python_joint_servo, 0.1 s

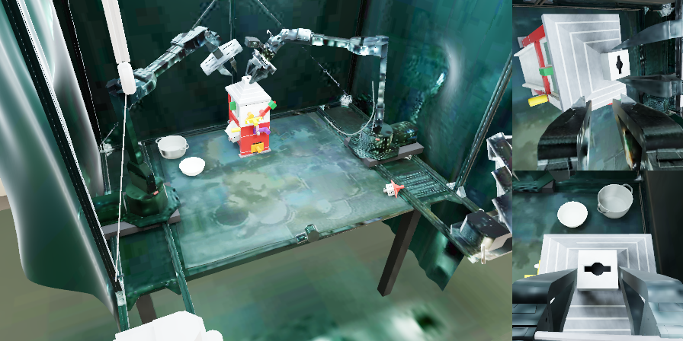R joints -40 7 -9 34 57 -49, 253 -10 312, 0 72 -70, 100 0 0, 36. L joints 31 -3 -11 -2 66 -60, 222 68 366, 27 -55 -79, -9 -83 54, 20. Camera -1021 484 936, 73 -30 -62, -38 -93 0
right.servo_j([-0.695, 0.123, -0.155, 0.585, 0.988, -0.855])
right.gripper.move(0.036)
left.servo_j([0.540, -0.047, -0.199, -0.033, 1.154, -1.047])
left.gripper.move(0.020)

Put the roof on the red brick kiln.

right.servo_j([-0.697, 0.125, -0.119, 0.592, 0.970, -0.879])
right.gripper.move(0.000)
left.gripper.move(0.021)
